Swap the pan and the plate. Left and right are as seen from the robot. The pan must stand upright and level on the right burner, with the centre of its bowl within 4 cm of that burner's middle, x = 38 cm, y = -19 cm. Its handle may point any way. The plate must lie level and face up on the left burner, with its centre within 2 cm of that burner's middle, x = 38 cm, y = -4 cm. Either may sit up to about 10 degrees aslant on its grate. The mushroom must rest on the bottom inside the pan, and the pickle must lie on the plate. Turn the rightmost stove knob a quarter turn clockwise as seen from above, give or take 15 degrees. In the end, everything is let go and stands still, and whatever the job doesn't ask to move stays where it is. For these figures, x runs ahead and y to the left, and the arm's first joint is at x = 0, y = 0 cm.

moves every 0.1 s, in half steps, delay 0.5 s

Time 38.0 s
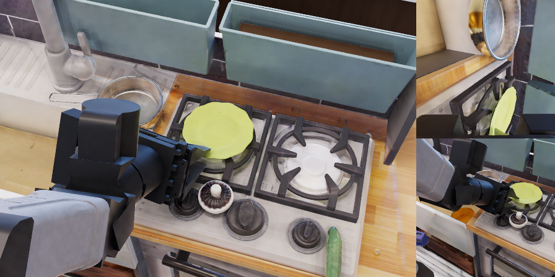C556 R497644341532560573525420555020

R544488452496536540500
R548510444495534544500
R546500452501532544500
R544486466508530541500
R544478474512528540500
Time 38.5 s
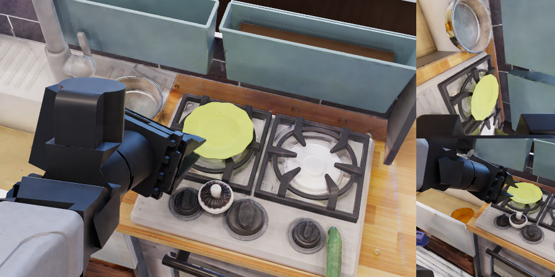C556 R497629335533560573539421547020

R545480477512528540500
R545482477510528540500
R545484477510528540500
R545482477511526538500
R548480475511528538500
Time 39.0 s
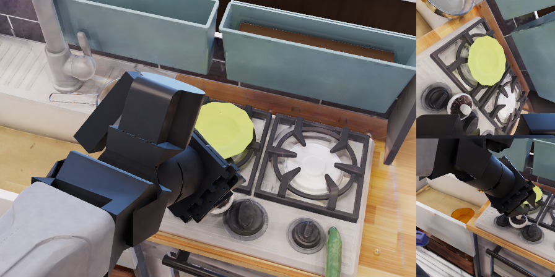C556 R508632322533573560571439536020

R548480475511526536500
R549480478511528536500
R552482476509528536500
R552482474509528536500
R550484476510528534500
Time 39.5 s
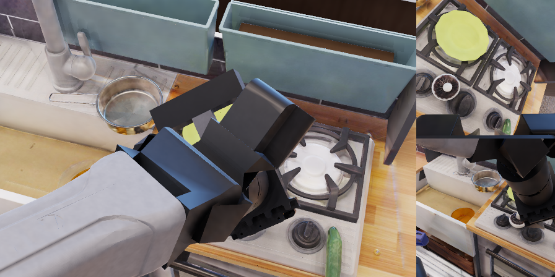C556 R518633314525581553591462515020

R545488479508528533500
R529486491507518520500
R522498502508510510500
R517504507508506502500
R525510509507504498500
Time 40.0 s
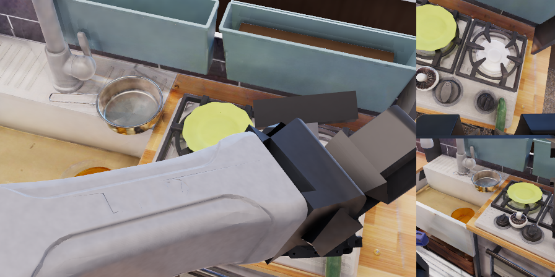C556 R529633306514586550599489492020

R530512506505504495500
R531510506506502493500
R533510507506502491500
R533510507507502489500
R533510509505502489500
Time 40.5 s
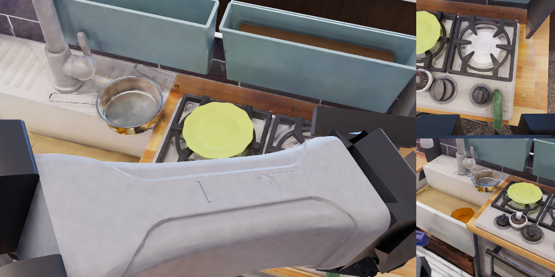C556 R530635304506587550599503483020

R533508509505502489500
R533500509505502487500
R531496508505500487500
R529494508505500487500
R529492508505500487500
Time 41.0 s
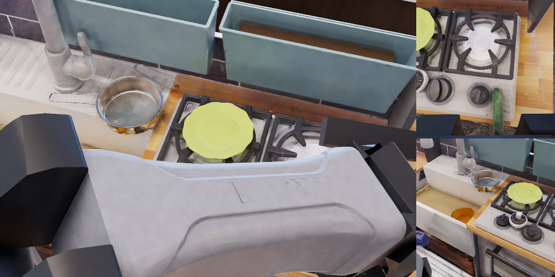C556 R531639304504587549598506482020

R529492508505500487500
R529492508505500487500
R525494507505500489500
R519494505504500491500
R512496503
R504498501
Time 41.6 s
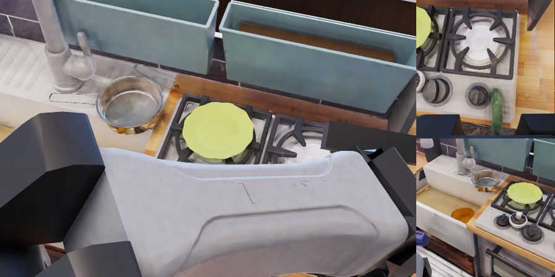C556 R532640304504587550598506481020

hold
hold
R496498499
hold
hold
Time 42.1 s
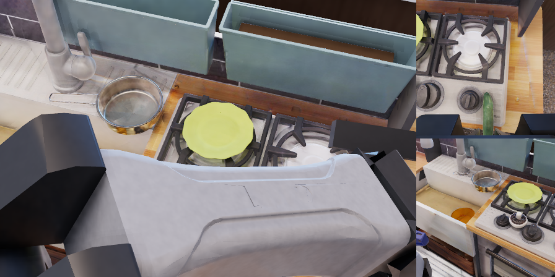C556 R535639305509585552598501481020

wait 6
R499512504500498500516
R500522506500498500516
R502530509498498499508
R507532512
R513532512
R511534513
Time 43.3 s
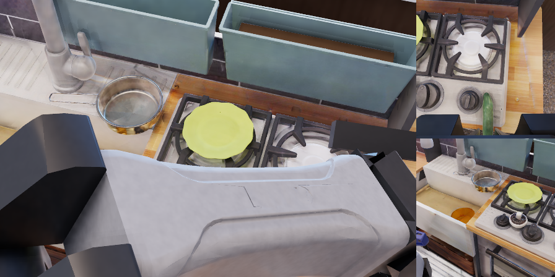C556 R535639305509585552598502481029

R509534513498498499500
R509532513
R510532511
R508528508
R506522508
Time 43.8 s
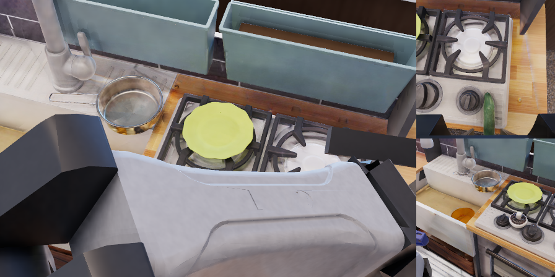C556 R535643305509585552598502481036

R505518505
R505516505
R505516505
R503516505
R503514505
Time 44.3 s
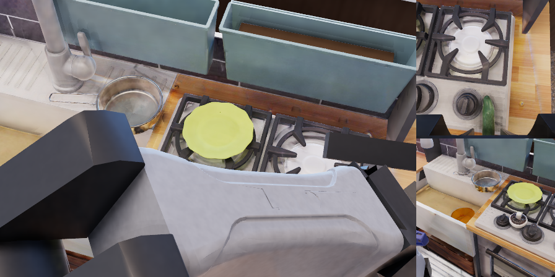C556 R535646306508585552598501482036

R502508501
R502504499
hold
hold
hold
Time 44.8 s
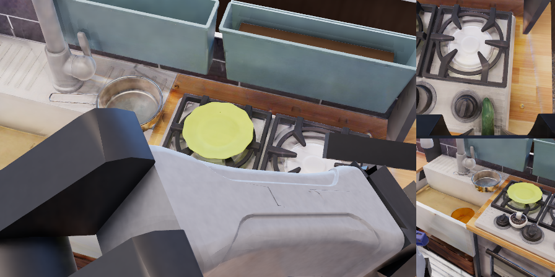C556 R536647307508585552598501483036

hold
R498500499499500502475
R498500499499500502475
R500500500499500502487
hold
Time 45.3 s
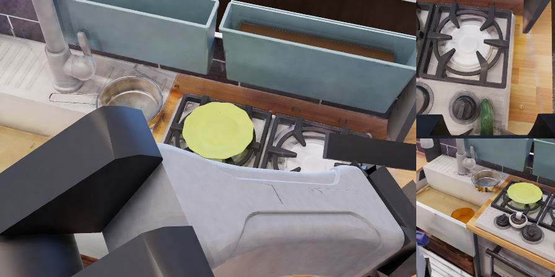C556 R536647307509585551598501482036

hold
hold
R504490501500500500507
R508480502
R503442503
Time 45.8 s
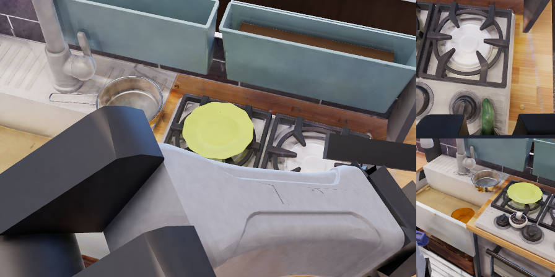C556 R536648307509585551598501482015

R499408504
R481408526
R457422545
R440442557
R437464560
R442474557502508501500
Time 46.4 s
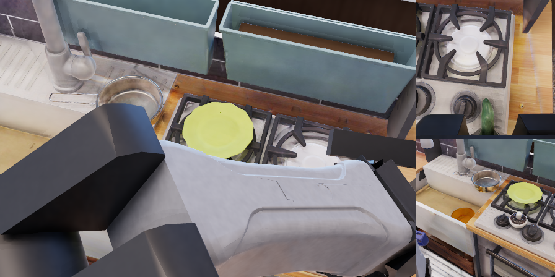C556 R537644307507586550598503482015

R445480560502510499500
R462482544503510497500
R466482549503510495500
R467480555506510493500
R460478566506510493500
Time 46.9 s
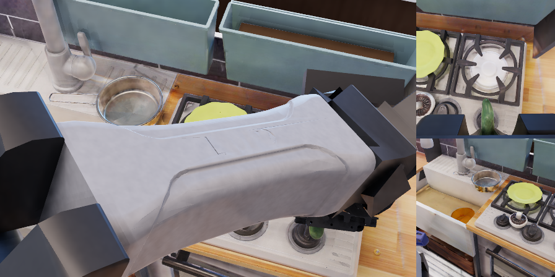C556 R527635318505586550599503485015

R467478555508508494500
R469478556508510494500
R470478560508510492500
R468476566508510492500
R471476565510508494500
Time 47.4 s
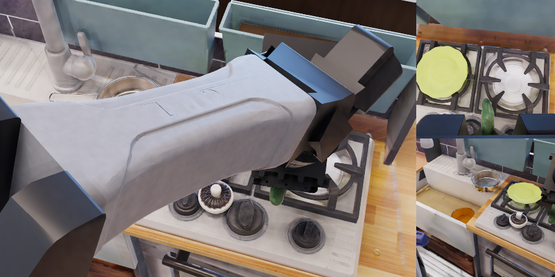C556 R516635329505588548599504484015

R483484556510508494500
R494494546508510494500
R496498540508508494500
R497498536508506494500
R497494534510504494500
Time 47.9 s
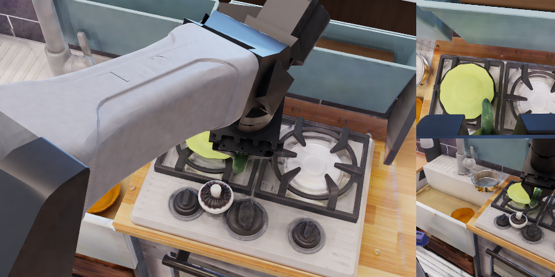C556 R506634339505588548599503483015

R498492531509504496500
R499494529509502496500
R497496528507502496500
R497496528507502496500
R498494524507502496500
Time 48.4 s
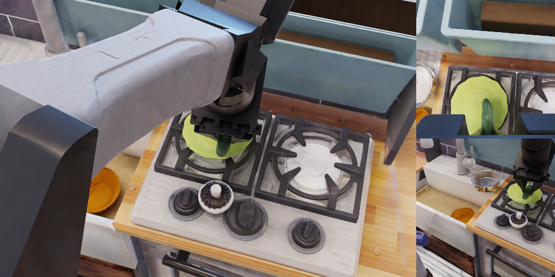C556 R503636345508588547598502480015

R503490521507502496500
R506488518507500496500
R506486516507500496500
R506486516507500496500
R506484516509500496500
